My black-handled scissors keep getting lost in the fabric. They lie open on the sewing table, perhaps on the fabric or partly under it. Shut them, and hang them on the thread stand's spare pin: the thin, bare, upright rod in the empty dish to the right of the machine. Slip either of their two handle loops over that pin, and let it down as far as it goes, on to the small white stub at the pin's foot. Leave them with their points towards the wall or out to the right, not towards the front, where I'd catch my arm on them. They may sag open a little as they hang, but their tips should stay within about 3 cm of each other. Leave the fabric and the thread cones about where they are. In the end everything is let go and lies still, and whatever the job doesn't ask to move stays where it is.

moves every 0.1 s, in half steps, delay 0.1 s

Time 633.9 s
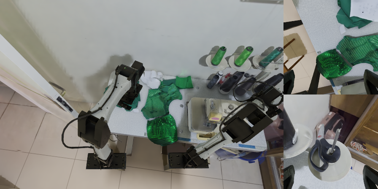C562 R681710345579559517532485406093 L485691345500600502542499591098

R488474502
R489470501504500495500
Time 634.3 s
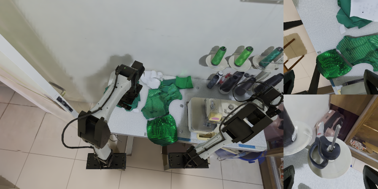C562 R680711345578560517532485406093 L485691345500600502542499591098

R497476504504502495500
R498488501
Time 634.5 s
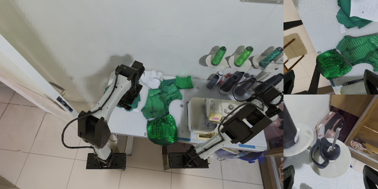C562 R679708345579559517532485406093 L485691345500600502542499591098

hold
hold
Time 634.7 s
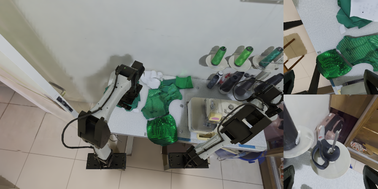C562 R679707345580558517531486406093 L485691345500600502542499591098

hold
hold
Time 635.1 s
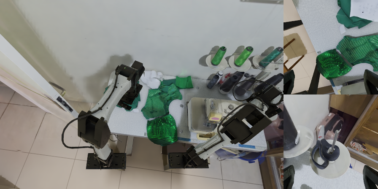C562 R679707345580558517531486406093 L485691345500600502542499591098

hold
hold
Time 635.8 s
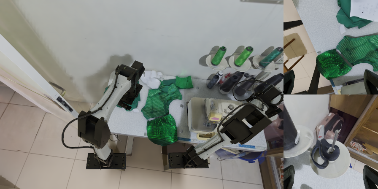C562 R679707345579558517531486406093 L485691345500600502542499591098

done
